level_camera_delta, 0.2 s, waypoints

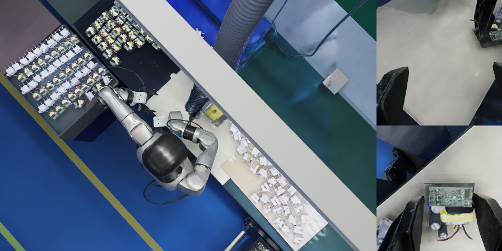R -65 1496 138, -11 99 -2, -9 1 100, 40. L -146 1450 225, 88 45 -13, -14 0 -99, 69. Camera 1514, 0 100 8, 100 0 0

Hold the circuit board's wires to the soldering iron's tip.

R500500500500500500529 L500500500500500500501
